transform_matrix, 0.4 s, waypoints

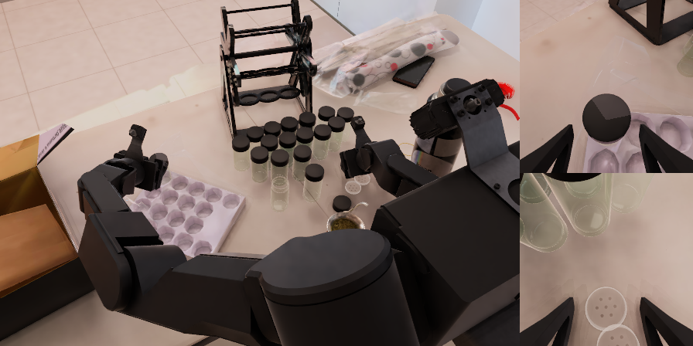R 455 -235 24, 56 -12 -82, -20 -98 1, 59. L 630 234 102, 56 -60 -57, -73 -68 0, 57. Camera -118 344 897, 58 -30 -76, -47 -88 0
right matrix: 0.800 -0.203 0.565 0.455 -0.160 -0.979 -0.124 -0.235 0.578 0.009 -0.816 0.024; gripper: 0.059
left matrix: 0.388 -0.733 0.558 0.630 -0.422 -0.680 -0.600 0.234 0.819 -0.002 -0.573 0.102; gripper: 0.057

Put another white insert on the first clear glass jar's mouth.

right matrix: 0.804 -0.204 0.559 0.453 -0.167 -0.979 -0.118 -0.234 0.571 0.001 -0.821 0.012; gripper: 0.060
left matrix: 0.392 -0.731 0.559 0.636 -0.418 -0.682 -0.600 0.227 0.820 0.001 -0.573 0.096; gripper: 0.058
